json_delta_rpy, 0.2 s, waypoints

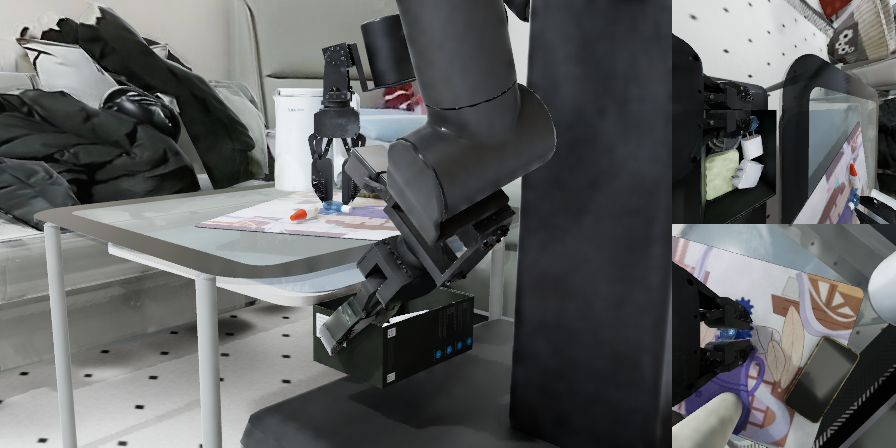R 357 -117 19, 3 -3 -100, -73 -68 0, 18. L 22 199 -78, 67 0 -74, 0 -100 0, 2. Camera -510 720 198, 71 -68 -18, -69 -72 0

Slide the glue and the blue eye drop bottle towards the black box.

{"right": {"position": {"x": -23.0, "y": 19.9, "z": -1.4}, "rotation": {"roll": -0.1, "pitch": 0.6, "yaw": -7.5}, "grip": 0.22}, "left": {"position": {"x": 0.1, "y": -0.3, "z": -0.2}, "rotation": {"roll": 0.1, "pitch": -0.1, "yaw": 0.0}, "grip": 0.00}}
